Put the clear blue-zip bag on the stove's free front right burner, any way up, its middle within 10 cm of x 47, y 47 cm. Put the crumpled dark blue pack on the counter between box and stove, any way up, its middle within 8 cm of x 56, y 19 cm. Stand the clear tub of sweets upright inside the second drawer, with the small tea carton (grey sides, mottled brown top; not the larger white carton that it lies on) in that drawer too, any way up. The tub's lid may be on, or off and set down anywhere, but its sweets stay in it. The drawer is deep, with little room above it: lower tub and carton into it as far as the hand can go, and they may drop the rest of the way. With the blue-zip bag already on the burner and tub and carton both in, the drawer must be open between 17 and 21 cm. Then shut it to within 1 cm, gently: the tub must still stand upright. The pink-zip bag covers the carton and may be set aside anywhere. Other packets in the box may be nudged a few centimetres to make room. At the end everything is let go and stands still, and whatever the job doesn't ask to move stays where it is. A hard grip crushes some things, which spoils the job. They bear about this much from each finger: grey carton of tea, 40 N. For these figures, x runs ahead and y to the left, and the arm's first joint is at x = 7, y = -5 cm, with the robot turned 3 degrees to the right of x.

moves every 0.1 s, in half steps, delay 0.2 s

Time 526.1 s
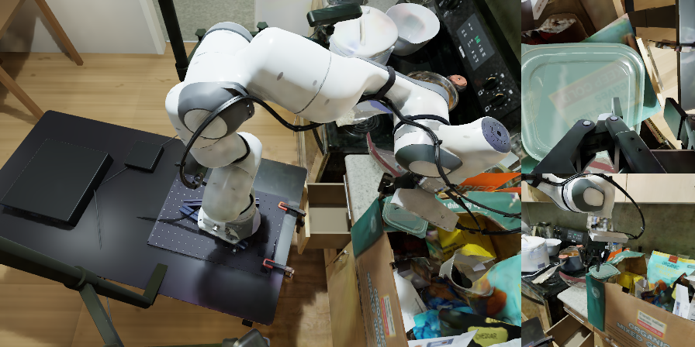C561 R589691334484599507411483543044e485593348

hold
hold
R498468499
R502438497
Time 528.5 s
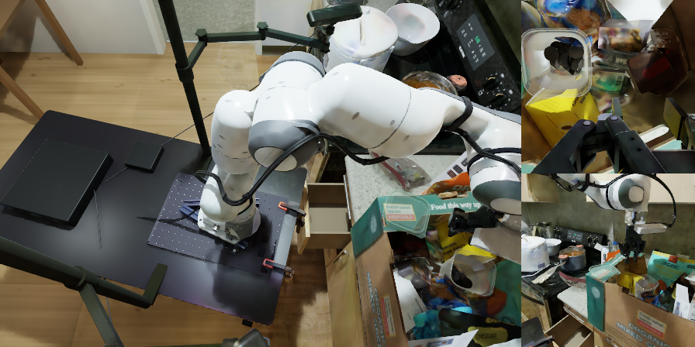C561 R629688307497600500409498542044e516600336

R548574468
R538554476500500493500
R533544479500500493500
R529534481500500493500
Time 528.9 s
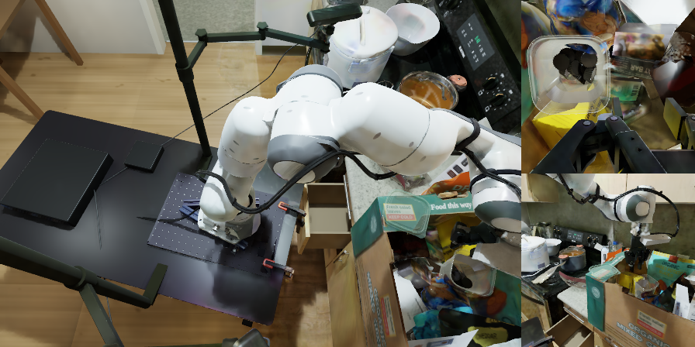C561 R634699302497600500410497543044e523604333

R527530483500500493500
R526528484499500494500
R523526485498500493500
R523522485498500493500
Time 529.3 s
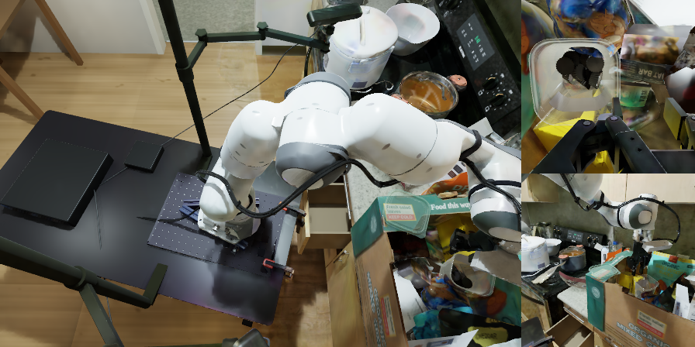C561 R636705301497600500410497543044e526606331

R522520487500500493500
R521518488500502493500
R521518488500502493500
R518516489500502493500
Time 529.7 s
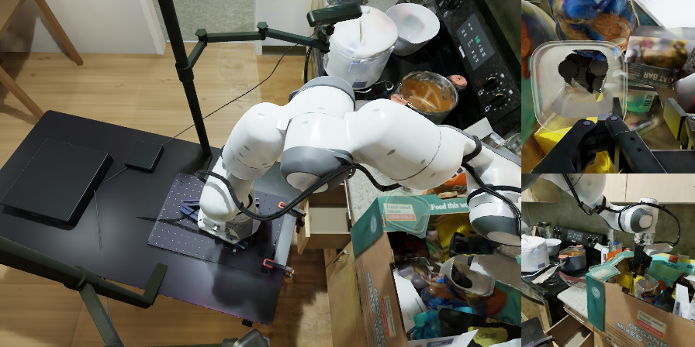C561 R637709300497600500409497542044e528607330

R517510490500502493500
R516504492500500493500
R515500493500500493500
R515500493500500493500
